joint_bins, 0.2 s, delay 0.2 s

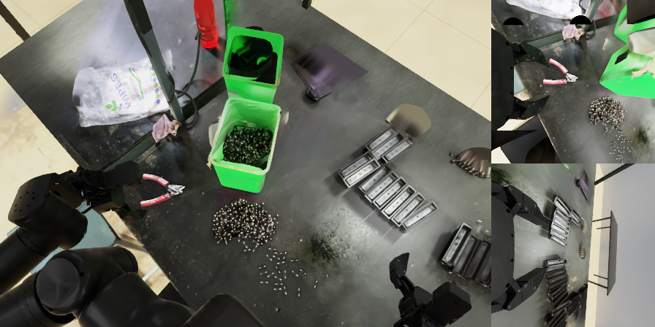R joints 3 -14 -10 -145 -32 82 -12, 483 -247 151, 81 9 -58, 12 -99 2, 108. L joints 72 19 58 -159 -3 56 -63, 131 421 91, 28 -6 -96, -52 -85 -11, 74. Camera 145 39 991, 27 24 -93, 67 -74 0

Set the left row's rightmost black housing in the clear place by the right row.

81 116 133 199 1 133 3 157 128 128 128 128 128 128 128 177
